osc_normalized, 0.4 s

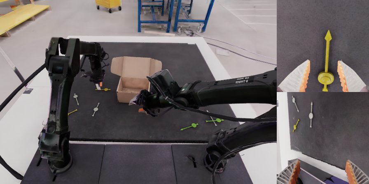R 190 8 149, 33 68 -65, -4 -68 -73, 55. L 449 230 32, -4 1 -100, 100 -4 -4, 32. Camera -220 2 629, 72 0 -69, 0 -100 0

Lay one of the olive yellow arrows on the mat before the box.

[0.000, 0.000, 0.000, 0.000, 0.000, 0.000, -0.20, 0.000, -0.001, -0.015, -0.002, 0.001, 0.000, 0.29]
